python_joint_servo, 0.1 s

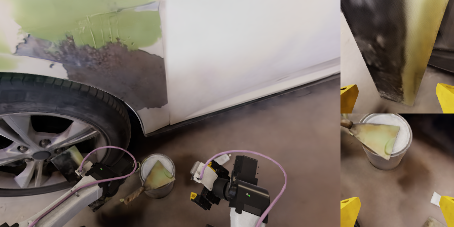R joints -20 50 64 -84 -37 -75, 170 -188 253, 47 46 -75, 83 -53 20, 94. L joints -34 72 50 -75 -44 -88, 201 233 149, 31 62 -72, 81 -57 -14, 94. Camera -43 -56 872, 65 -4 -76, -2 -100 3
right.servo_j([-0.355, 0.869, 1.118, -1.460, -0.639, -1.314])
right.gripper.move(0.094)
left.servo_j([-0.587, 1.252, 0.872, -1.301, -0.764, -1.538])
left.gripper.move(0.094)

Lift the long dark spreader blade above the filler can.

left.servo_j([-0.555, 1.246, 0.853, -1.261, -0.759, -1.505])
